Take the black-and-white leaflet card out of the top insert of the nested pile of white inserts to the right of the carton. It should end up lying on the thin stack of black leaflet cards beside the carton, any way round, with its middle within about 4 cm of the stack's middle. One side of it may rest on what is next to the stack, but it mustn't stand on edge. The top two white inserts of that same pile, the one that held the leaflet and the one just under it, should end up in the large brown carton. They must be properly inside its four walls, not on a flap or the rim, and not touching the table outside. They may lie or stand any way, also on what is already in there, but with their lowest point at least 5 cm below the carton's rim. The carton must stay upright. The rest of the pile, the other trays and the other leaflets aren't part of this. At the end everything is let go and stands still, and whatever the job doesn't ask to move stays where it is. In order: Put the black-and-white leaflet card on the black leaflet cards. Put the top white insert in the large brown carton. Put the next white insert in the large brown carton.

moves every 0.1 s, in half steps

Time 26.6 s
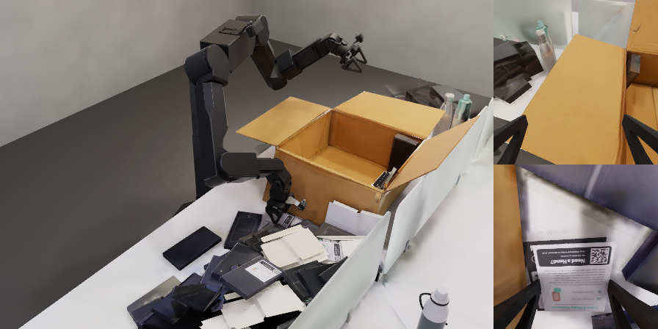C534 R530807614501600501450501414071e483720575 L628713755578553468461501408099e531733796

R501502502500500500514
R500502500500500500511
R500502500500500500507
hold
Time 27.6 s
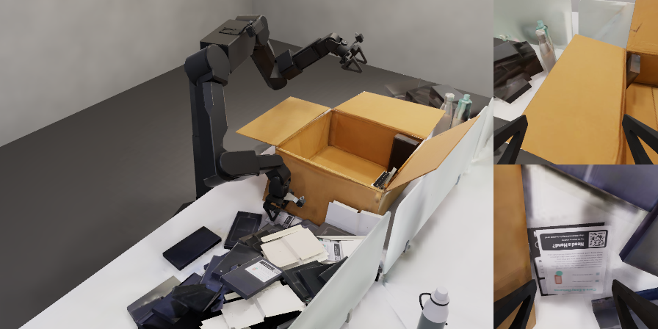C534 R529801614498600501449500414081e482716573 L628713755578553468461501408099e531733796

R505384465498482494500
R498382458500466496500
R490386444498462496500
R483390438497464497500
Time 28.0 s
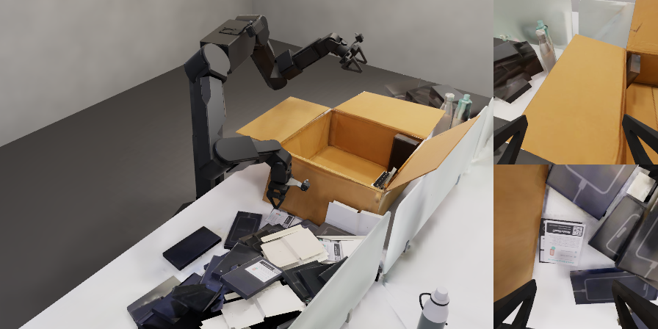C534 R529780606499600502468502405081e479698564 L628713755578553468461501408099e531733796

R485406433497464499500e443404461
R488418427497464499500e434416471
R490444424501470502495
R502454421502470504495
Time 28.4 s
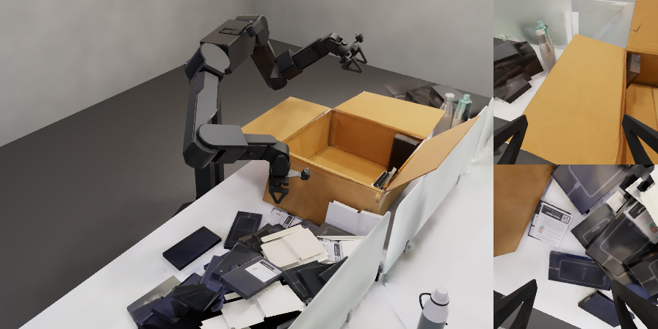C534 R526766596496600505498505400079e470683558 L628713755578553468461501408099e531733796

R505474412501474508492
R504484405502474510492
R499492399501476513492
R499494397500478511492
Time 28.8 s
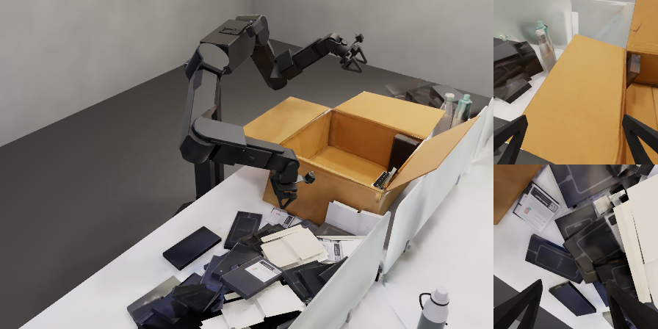C534 R527763582488599508524511404067e468677557 L628713755578553468461501408099e531733796

R499496399502476510492
R499494399503476512492
R502496404501476513492
R509500416502476510492
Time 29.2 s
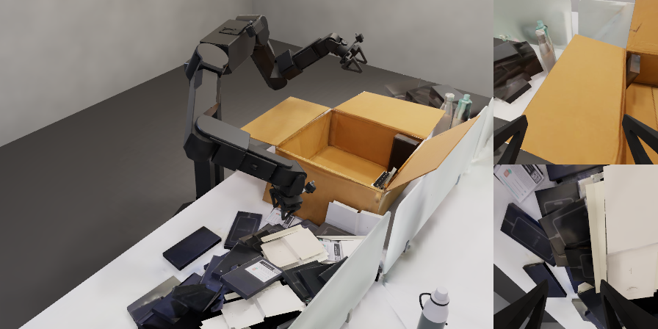C534 R526762566478597509545519413054e471676557 L628713755578553468461501408099e531733796

R508508434501480508492
R502514441499486507492
R491532463500494504492e529500503
R490546476498502501492e523504503
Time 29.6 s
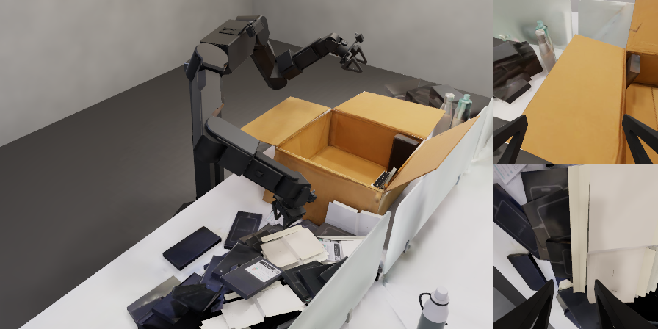C534 R526767557474596509552521417042e477677558 L628713755578553468461501408099e531733796

R483538485495500504495
R488530496
R487522501
R489512500
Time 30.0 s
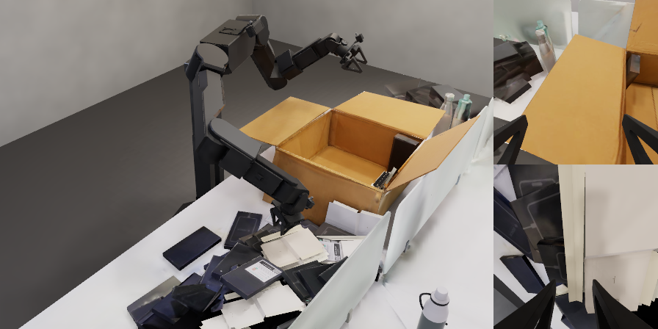C534 R525772557474596508552521417039e479678558 L628713755578553468461501408099e531733796

R495504498
R497502497
R497502499
R497502499
R496502500
R496502500
R496502500
R496502500
R496502500
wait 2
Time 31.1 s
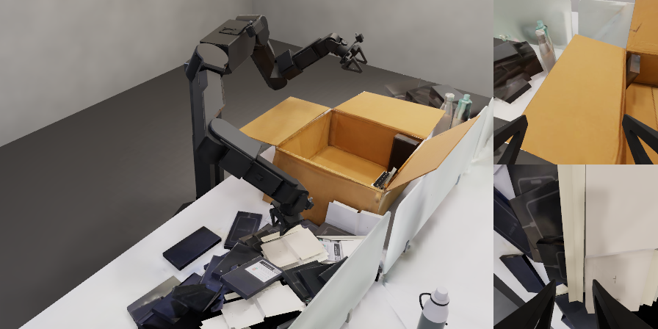C534 R524772556473596507552521417039e479679558 L628713755578553468461501408099e531733796

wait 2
R498510501499496498500
R494518500499494498500
R495514504
R492518506
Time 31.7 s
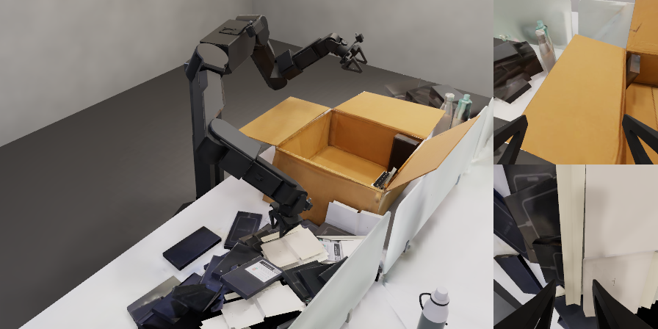C534 R524774556474596506554519418039e479679559 L628713755578553468461501408099e531733796

R494518507503498501500
R493520505
R496516502
R494516500
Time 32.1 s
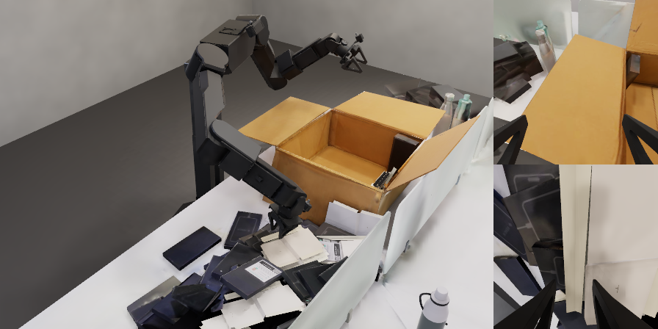C534 R523776557474596506555520419039e480680559 L628713755578553468461501408099e531733796

R494518500
R492518501
R496512502
R498508501
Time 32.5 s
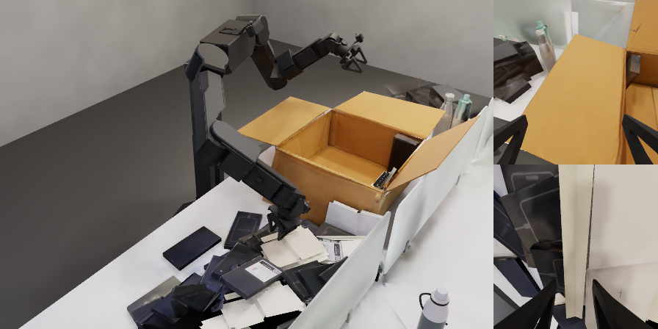C534 R523778557474596506555520419039e480681559 L628713755578553468461501408099e531733796

R498506501
R498506501
R496506502
R498506501
R498506501
R498506501
R498506501
R496506502
R498504501
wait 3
R498504501
R498506501
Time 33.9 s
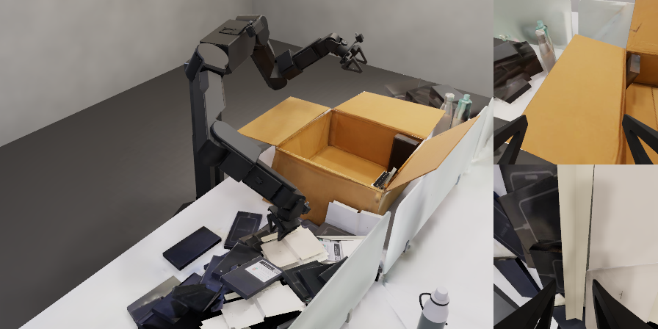C534 R523778557474596507555521419039e480681559 L628713755578553468461501408099e531733796

R498506501
R498504501
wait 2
R500502500500498500495
R500502500500498500495
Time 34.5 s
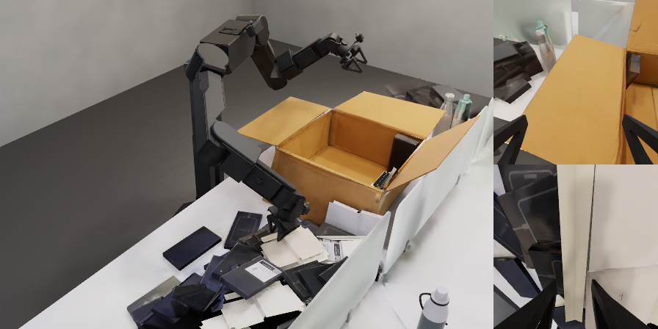C534 R522779557473596506555520419035e480681559 L628713755578553468461501408099e531733796

R500502500500500500492
R500502500500500500492
R500502500500500500492
R498502501500500500492
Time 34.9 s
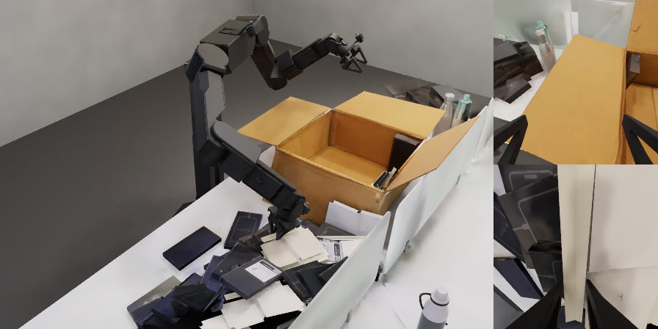C534 R523779557474596506555520419024e480682559 L628713755578553468461501408099e531733796

R498502501500500500492
R498502501500500500492
R498502501500500500492
R498500501500500500495
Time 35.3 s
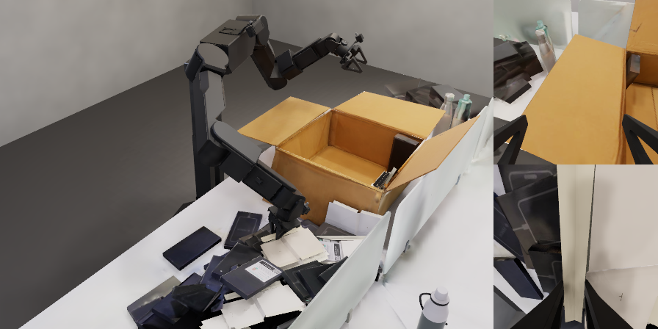C534 R523779557474596506555520419021e480682559 L628713755578553468461501408099e531733796

R498500501500500500495
R498500501500500500506
hold
hold
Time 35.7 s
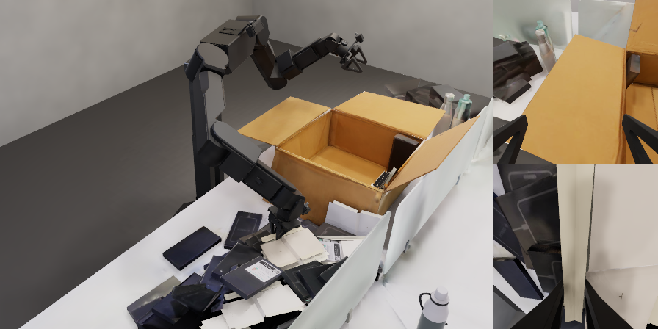C534 R523779557474596506555520419021e480681559 L628713755578553468461501408099e531733796

hold
R504486498
R508470499
R520446502
R529426501
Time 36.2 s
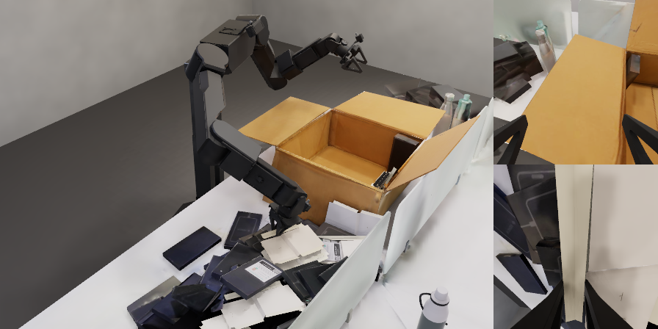C534 R523774558471595506554522419021e479680559 L628713755578553468461501408099e531733796

R529420518497496488500
R526424541496494480500
R523420577496488476500
R526412595495486472500
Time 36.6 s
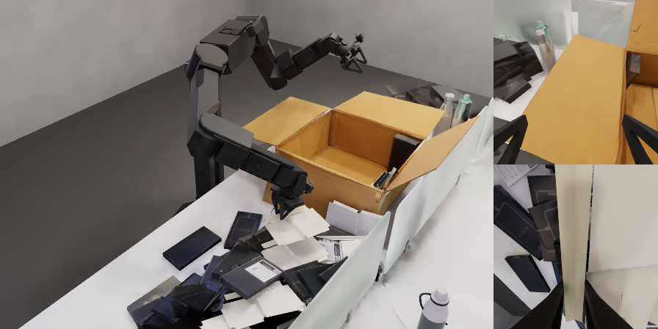C534 R527761566481598501557512419021e472673557 L628713755578553468461501408099e531733796

R528412610496482469500
R527416608496482469500
R531426608497482471500
R537434606495484472500
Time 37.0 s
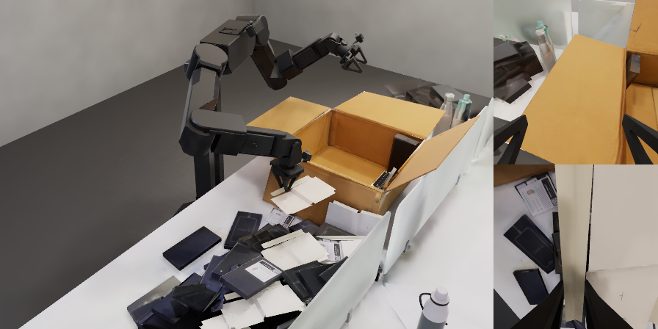C534 R532749585499600496563497423021e469670557 L628713755578553468461501408099e531733796

R543446610498486484500
R553456619501486493500
R568468623503486492500
R569474619503486492500
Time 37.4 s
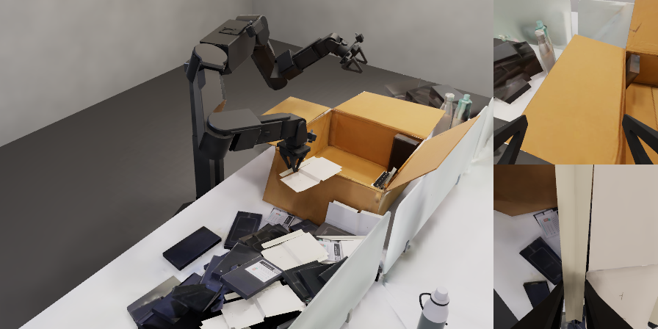C534 R540744605502600494567494426021e482674559 L628713755578553468461501408099e531733796

R566480613502488495500e623498531
R570480612502490495500e629488540
R564484608498488496500
R560492609502490499500
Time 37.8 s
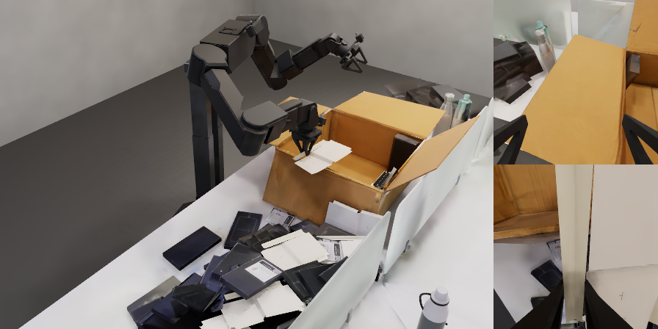C534 R553741628505600496571493429021e506675567 L628713755578553468461501408099e531733796

R561492607502492499500
R567492600499496498500e614480576
R568490602499496498500e610468584
R573486593494492496500
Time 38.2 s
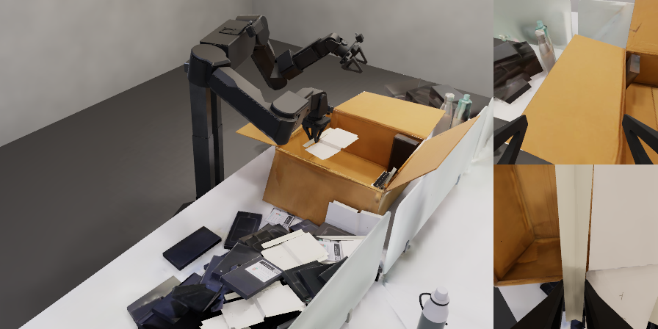C534 R564741649505600496574494433021e528674583 L628714755578553468461501408099e531733796

R571492598
R570494597500498500500
R567498595e572470600
R567502589501498497500e563464600
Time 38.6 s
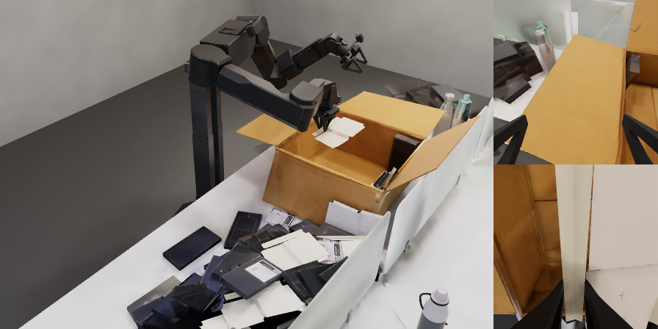C534 R575742670503600498576496435021e543674601 L628714755578553468461501408099e531733796

R562518561493496494500
R548542549
R531574528
R517598521e516538550
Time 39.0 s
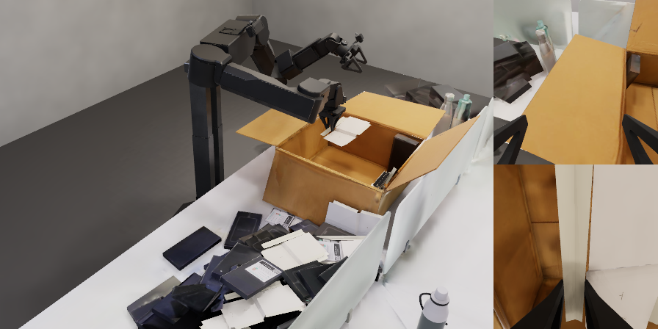C534 R583751680506600498577494436021e549676615 L628714755578553468461501408099e531733796

R506614504e508548540
R507614495
R504622494
R502622495
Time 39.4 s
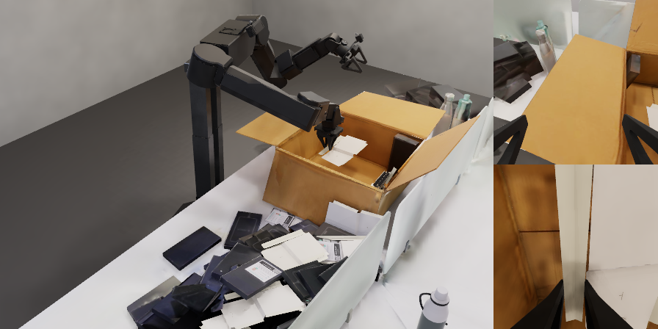C534 R583775681505600497577494437021e549689621 L628714755578553468461501408099e531733796

R505614496
R507606495e483580533
R508590493e481572527
R506578498501506502500
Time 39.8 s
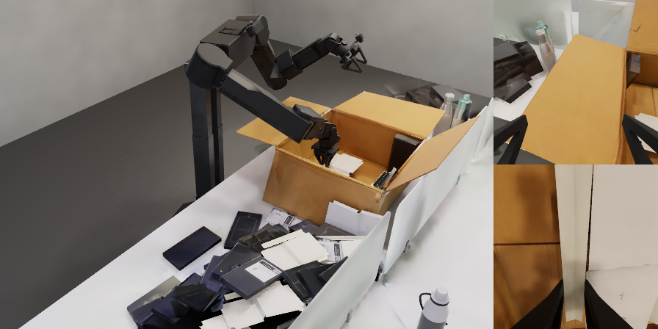C534 R581796680504600496577494437021e546703627 L628714755578553468461501408099e531733796

R517550499
R515536500
R511530495
R502532495e487530510
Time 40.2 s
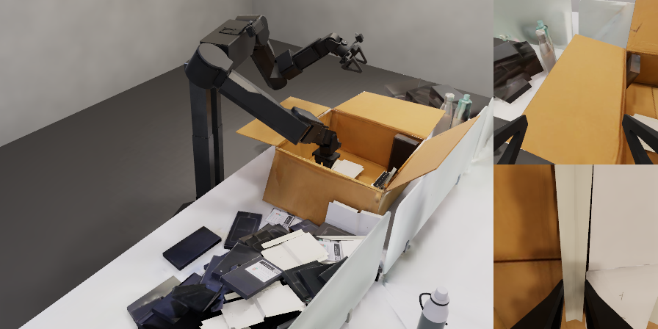C534 R583803680506600496578493437021e545707632 L628714755578553468461501408099e531733796

R504518498e491522504
R502504506505506502500
R510494503
R513492499
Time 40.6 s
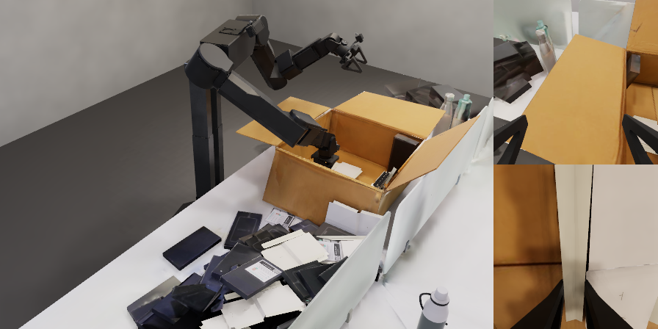C534 R582806680505600496578494437021e544710632 L628714755578553468461501408099e531733796

R512492497
R512492497
R512494497
R510494498
R512492497
R513492499
R511492500
R511492500
R511492500
R511492500501502497518
R511492500501502497518
R506496500500502500512
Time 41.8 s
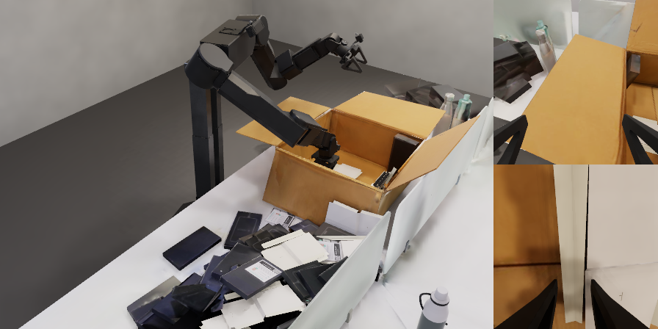C534 R583806680505600496577493437036e544710632 L628714755578553468461501408099e531733796

R506496500
R507496501
R507496501
R507496501
R505480502
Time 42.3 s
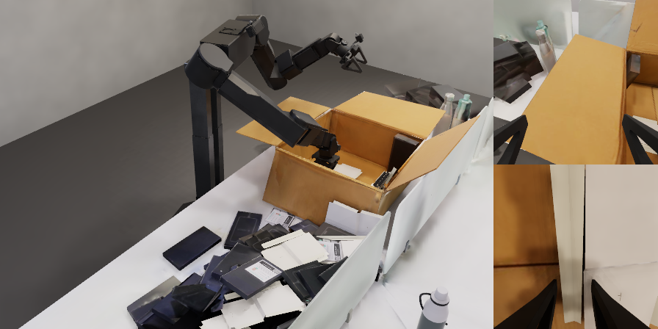C534 R583806680505600495576493436036e544709632 L628714755578553468461501408099e531733796

R503464501
R502428499
R500402494
R501384487
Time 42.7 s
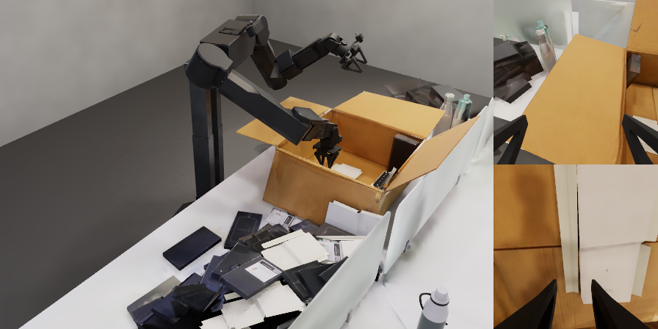C534 R583792680504600494575493435036e546703626 L628714755578553468461501408099e531733796

R497376493e501452435
R496374500504494498500e500450442
R492376501506496498500
R497374493503496497500
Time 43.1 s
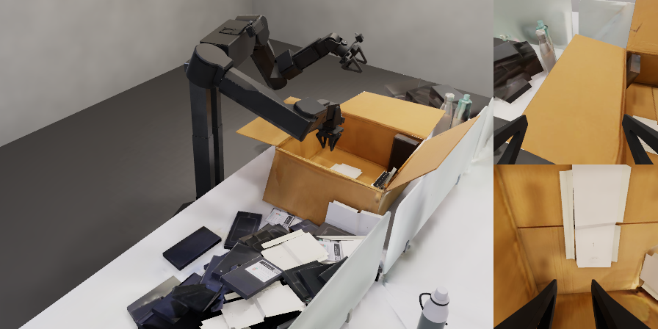C534 R583768679503600495576494435036e547692617 L628714755578553468461501408099e531733796

R497372493503496497500
R489390479e502410458
R483404468502496495500e496406454
R473430435495496493500
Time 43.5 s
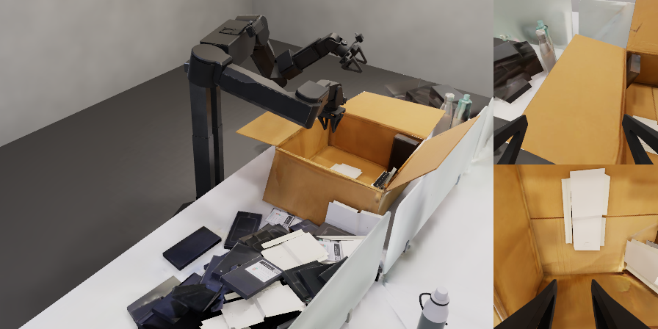C534 R582746675506600497576493435036e546677608 L628714755578553468461501408099e531733796

R457454422
R442480407
R439488398e444448411
R438492389e435438410
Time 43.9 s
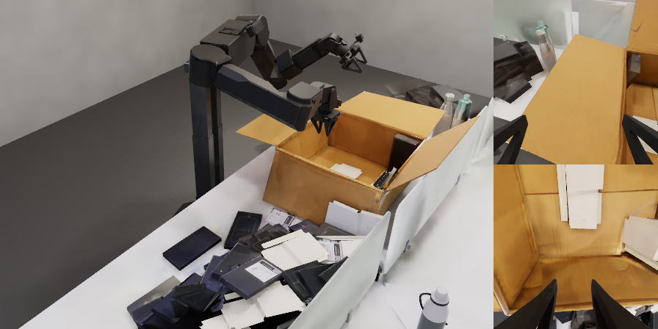C534 R572742658505600498575494435036e537670592 L628714755578553468461501408099e531733796

R436494381495496498500
R430502386
R427504385
R432500387e402468425
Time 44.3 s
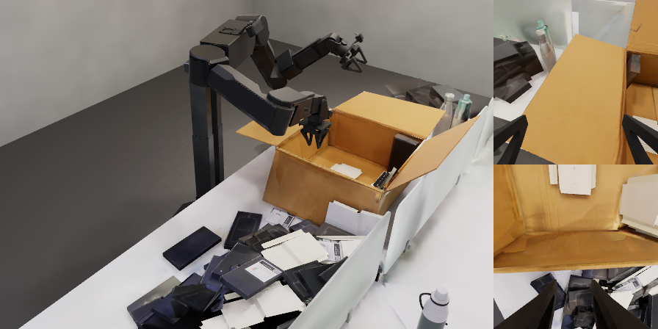C534 R560742636505600497576494436036e520664576 L628714755578553468461501408099e531733796

R436498390e399466433
R439504387
R437512389
R441520388499508507500
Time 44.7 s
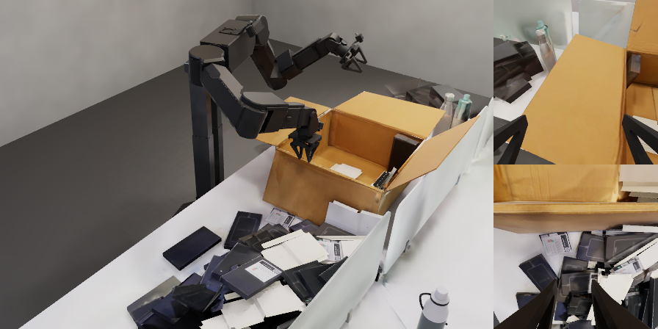C534 R549743615505600497577495437036e501660565 L628714755578553468461501408099e531733796

R447522386500514511500
R458530381500520511500
R461534373498522512500e421516476
R462540375499522513500e434522482
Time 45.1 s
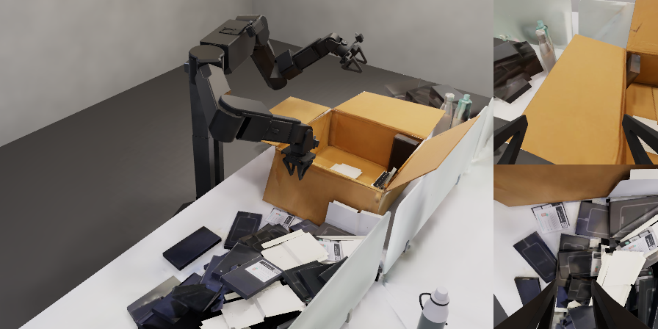C534 R541748595496600499572502431036e487660560 L628714755578553468461501408099e531733796

R463550377501524513500
R463550377501524513500
R459550374500524515500
R450554373499524518500
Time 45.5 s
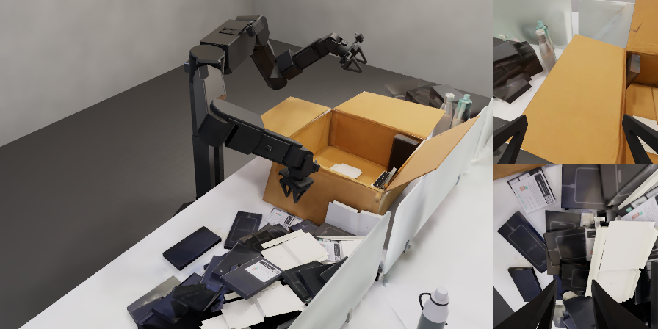C534 R535756573488599502564509424036e481663558 L628714755578553468461501408099e531733796

R450554373498524516500e488530498
R455552395499522513500e495534498
R461550416498520512500
R472552449498510505500
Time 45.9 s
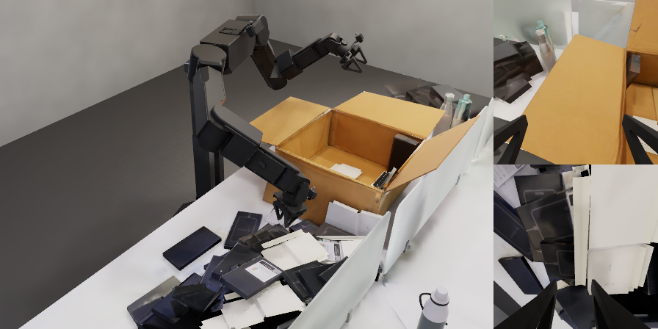C534 R528766556481598504554514417037e481668558 L628714755578553468461501408099e531733796

R480562473
R479558496
R483544501
R488524496
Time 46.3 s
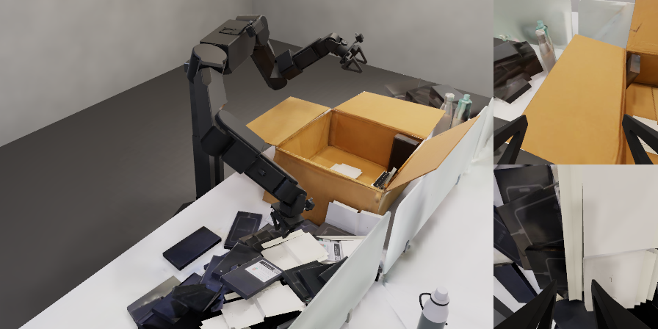C534 R527774554481598505553514416037e484672559 L628714755578553468461501408099e531733796

R488514498
R491508499
R491508499
R491508499
R491508499
R491508499
R491508499
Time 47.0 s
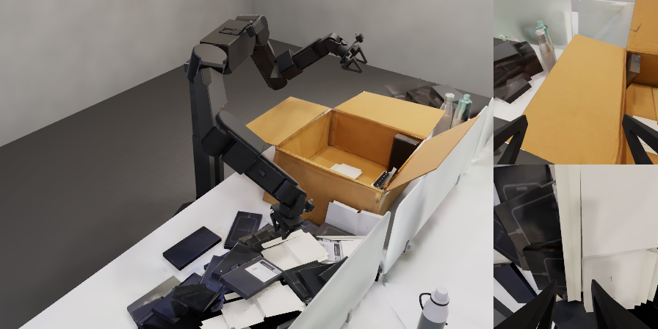C534 R526775554481598505553514416037e484673559 L628714755578553468461501408099e531733796

R492506501
R494504500
hold
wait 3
R494512500501496502500
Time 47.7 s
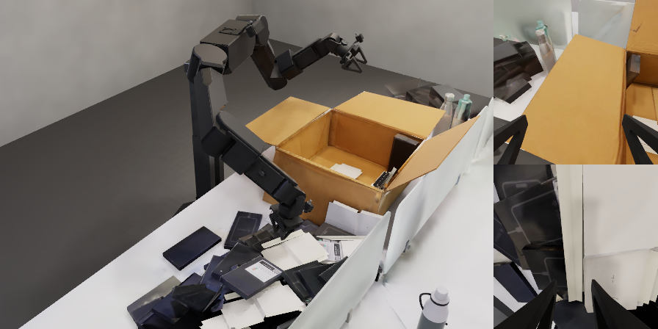C534 R525775554480598504553514417037e484673559 L628714755578553468461501408099e531733796

R490522502502494504500
R490520502
R496516500499498503500
R497512497
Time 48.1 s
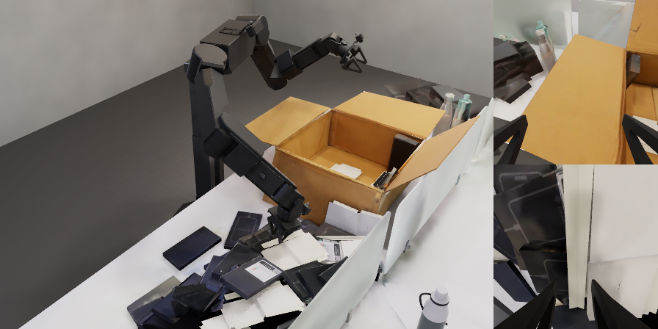C534 R524779554478598504555516418037e485675559 L628714755578553468461501408099e531733796

R497516499
R497512499
R497512499
R499514498
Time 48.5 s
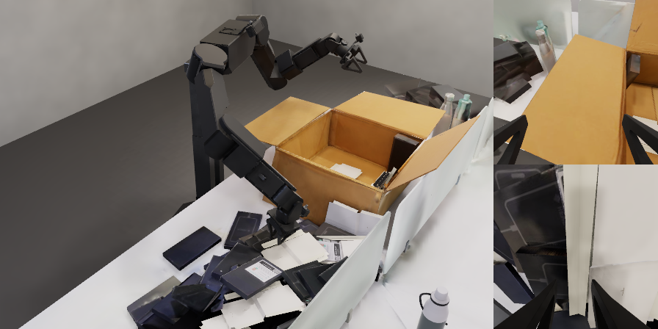C534 R523781555478597504556516418037e486676560 L628714755578553468461501408099e531733796

R497516499
R499510498
hold
hold
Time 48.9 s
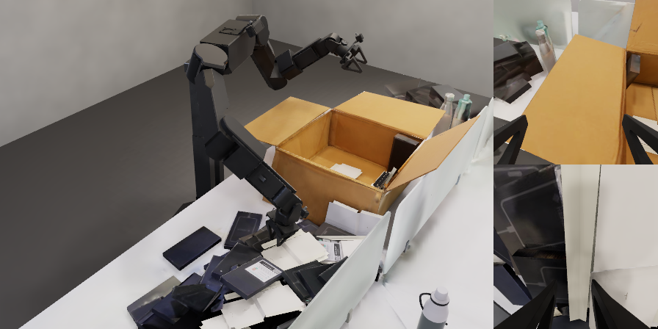C534 R522783555478597504555516418037e487677560 L628714755578553468461501408099e531733796

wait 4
R502500499500498500495
R502500499500498500495
R502500499500500500492
R501500502500500500492
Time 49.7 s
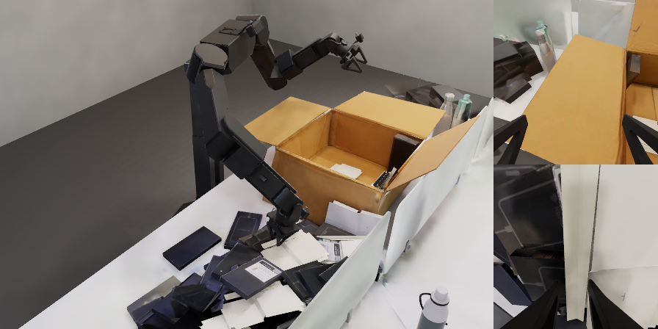C534 R523783554478597504556516419028e487677560 L628714755578553468461501408099e531733796

R500500500500500500492
R501500502500500500492
R501500502500500500492
R501500502502500499492
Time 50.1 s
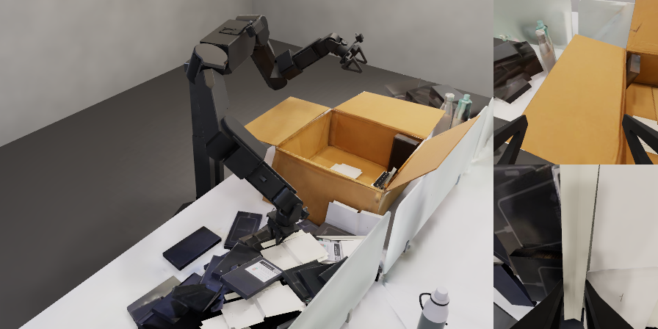C534 R523783554478597504556516419021e487677560 L628714755578553468461501408099e531733796

R501500502502500499495
R500500500500500500495
R500500500500500500506
hold
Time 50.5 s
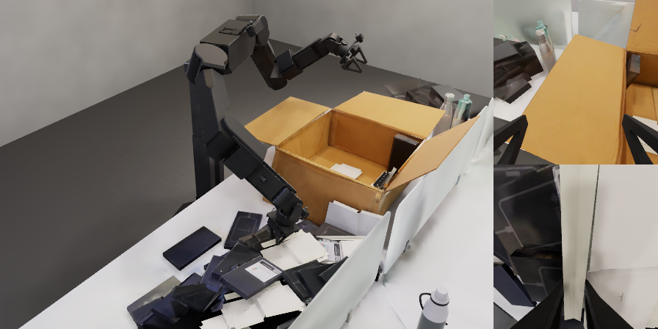C534 R523783554478597504556516419021e487677560 L628714755578553468461501408099e531733796

hold
hold
R504482500
R508466499
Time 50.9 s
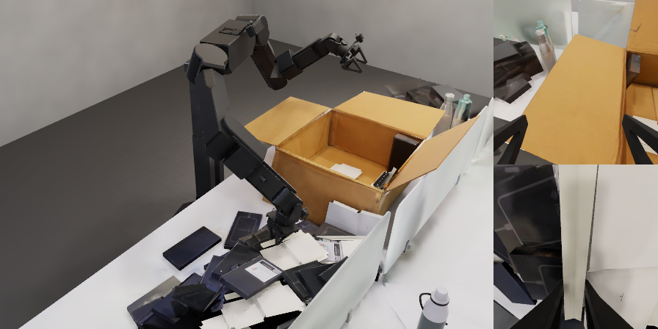C534 R522782554476597503556516419021e487676560 L628714755578553468461501408099e531733796

R516444502
R522426506
R520422527500498489500
R520424548498496484500
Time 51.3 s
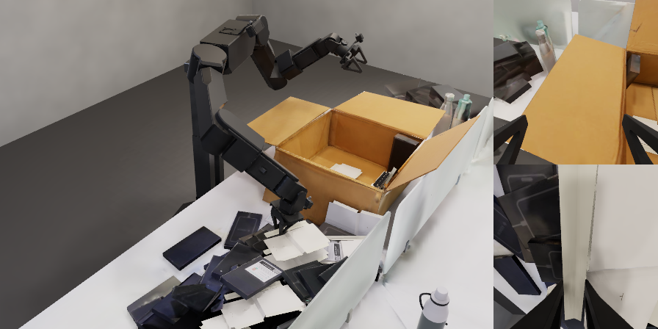C534 R525771556478598501556513418021e482670558 L628714755578553468461501408099e531733796

R519418583501490480500
R523412603501488476500e429474490
R525410613502484473500e435480494
R522412612503484475500
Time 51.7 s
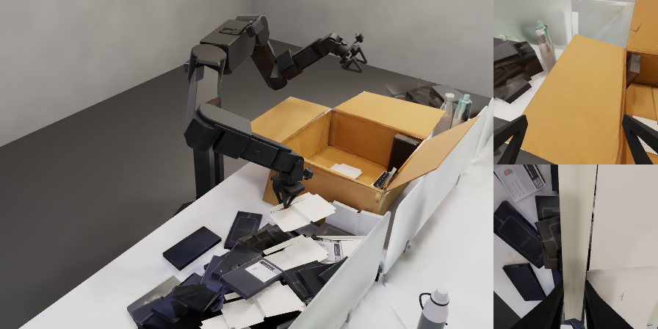C534 R529756573491600497561503421021e472665557 L628714755578553468461501408099e531733796

R520426611500486478500
R531426608498486475500
R535438611499484483500
R543448614501486491500
